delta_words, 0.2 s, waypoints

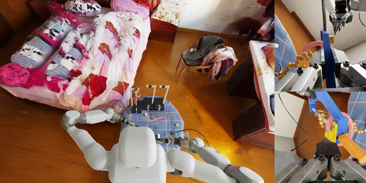R 137 1172 290, -90 39 19, 43 85 29, 0. L 7 1186 380, 89 11 -45, -10 -90 -43, 10. Camera 1442, -1 84 54, 100 1 0

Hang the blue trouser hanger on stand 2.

R right 10 up 2 away 29 tipaway 5 ccw 3 tipleft 3 L left 3 up 3 away 10 tipaway 3 ccw 2 tipright 1 close 10
